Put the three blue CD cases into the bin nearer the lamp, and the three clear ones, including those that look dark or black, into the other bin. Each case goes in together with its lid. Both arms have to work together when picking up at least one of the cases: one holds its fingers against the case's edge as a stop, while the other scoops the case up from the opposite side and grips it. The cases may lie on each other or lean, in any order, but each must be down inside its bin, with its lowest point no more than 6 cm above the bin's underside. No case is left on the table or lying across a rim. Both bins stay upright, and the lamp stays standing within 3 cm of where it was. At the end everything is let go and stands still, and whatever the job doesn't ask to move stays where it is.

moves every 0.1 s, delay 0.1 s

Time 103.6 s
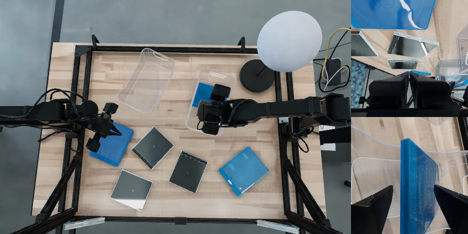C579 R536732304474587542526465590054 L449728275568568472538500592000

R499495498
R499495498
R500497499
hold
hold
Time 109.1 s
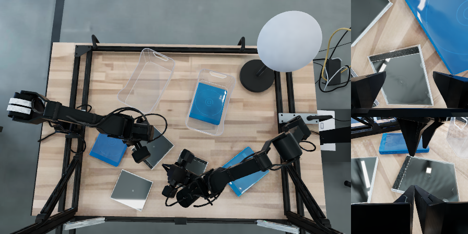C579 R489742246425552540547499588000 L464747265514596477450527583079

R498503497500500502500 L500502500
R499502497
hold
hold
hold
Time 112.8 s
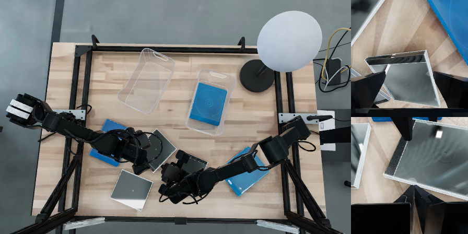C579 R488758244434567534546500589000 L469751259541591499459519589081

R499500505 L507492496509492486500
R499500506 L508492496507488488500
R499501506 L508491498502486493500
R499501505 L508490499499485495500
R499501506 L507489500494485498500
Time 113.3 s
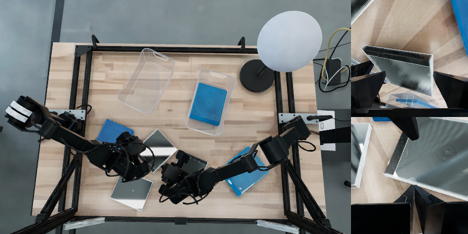C579 R488758244434567534546500589000 L471749259553583519444516582081

R499500506 L507489500491485500500
R499501506 L505488500486488499500
R499501506 L504488500483492498500
R499501505 L503487500481498495500
R499501505 L502486499480502493500
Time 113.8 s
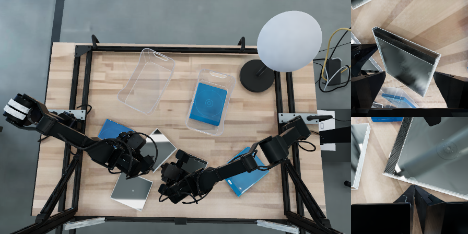C579 R488758245434567535546500589000 L473743260552585506432537563081

R500501505 L502486498480504491500
R500501504 L502486498481505490500
L501490498483505491494
R501501498 L502490498484505491494
L502496497486506495474
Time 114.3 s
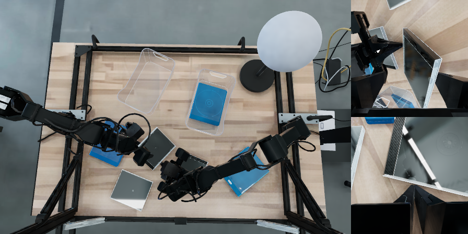C579 R487758247435566536548499588000 L474738259562576479442562553076

L502500497488507499477
L501503498490508502462
L500504500491509503474
L500502500495506502485
L500502501499502500470
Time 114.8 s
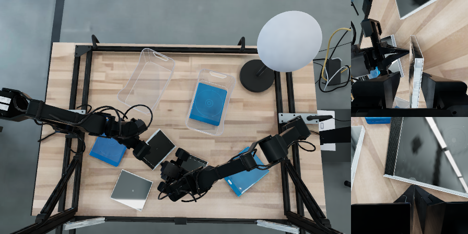C579 R487758247435566536548499588000 L474739258556571459447570549023

L499503501501501499471
L499503501500500500484
L500501500500500500491
L500500500500500500491
L500500500500500500491
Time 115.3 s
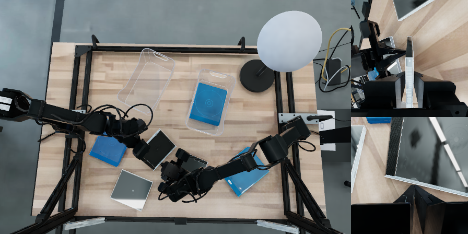C579 R487758247434566536548499588000 L474740259557572459448570549010

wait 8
R506493498500501501500 L499490509500499500491
R512484496501502502500 L497481517500497500491
R518481493502502503500 L496475524500496500491
R520480490502502503500 L495474525500496500491
R519485492501502502500 L496476524500497500491
R519486493501502503500 L496478525501497500491
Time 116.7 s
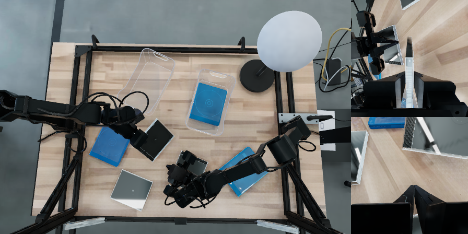C579 R496751244434563540551498586000 L472728271558572463443569545010

R520488492501502503500 L495477527501497500491
R521488492501503503500 L495475529500496500491
R513491494 L497485517
R513493495 L497486519500498500491
R516491494501501502500 L496483525501498500491
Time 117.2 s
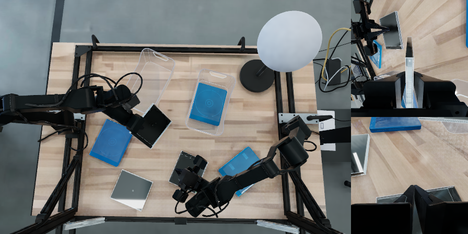C579 R503747242434561543554498584000 L471720281560573466441569542010

R520489492501502502500 L494478531501497500491
R512493494 L496487518
R511494495501501502500 L496489519500498500491
R515493494 L495486526500497500491
R519493492501501502500 L494481533500497500491
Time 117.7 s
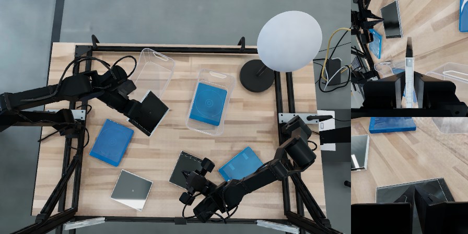C579 R511744238433559546556498583000 L469712294561573470438568540010

R512495496 L497488520
R510495495501501502500 L497491521501498499491
R513494494 L495490527501497500491
R517493493501501502500 L493486535500496500491
R510495496 L496491521
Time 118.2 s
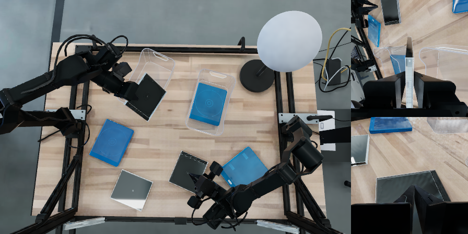C579 R519742236433557549558498582000 L467706309562573473436568537010

R509496497 L496495522500498500491
R511496495500501501500 L495495529501498500491
R515496493501501502500 L493494537501497500491
R509497495 L496496521
R508497496 L496505521500498500491
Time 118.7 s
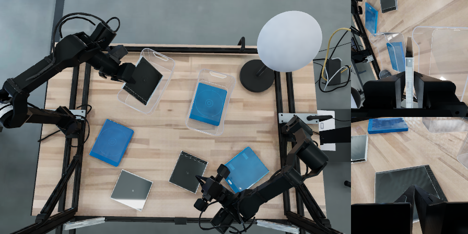C579 R524741234433555550559498581000 L465705321563574475435567535010

R511496495501501501500 L496514526500498500491
R512495494 L495515527
R510498495 L504520510503499503491
R508500496500500502500 L512527498505499507491
R508501496 L515531493504500509491
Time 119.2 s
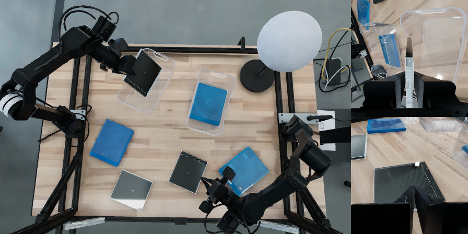C579 R528741233434554552560497580000 L466714328560577479431563535010

R507501496 L513531494504500509491
R507502497500501501500 L513533494505500509491
R506501497 L511531495504500509491
R506501496 L510530496503500507491
R506501496501500501500 L509531496503500506491
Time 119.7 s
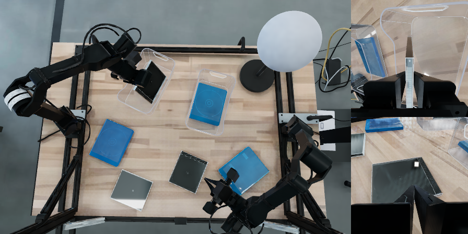C579 R532742232434553553561498579000 L472731324547587486422549540010

R506501497 L509518496502500504517
R505501497 L508503497501500502517
R504500497 L499499502500500500528
R504501497 L490504505500500500516
R503501497 L485506507500500500519
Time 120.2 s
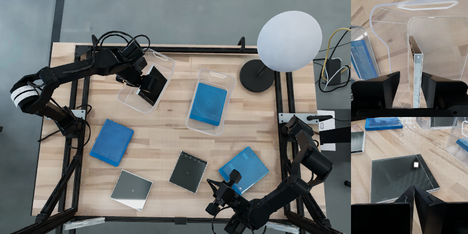C579 R534743231434552554562497579000 L471735325544589487420546540041

R503500498 L486505506500500500511
R502499498500500501500 L490510504500500500511
R501499498 L494515503500500500506
R500498498 L498511501
R500498498 L496499501
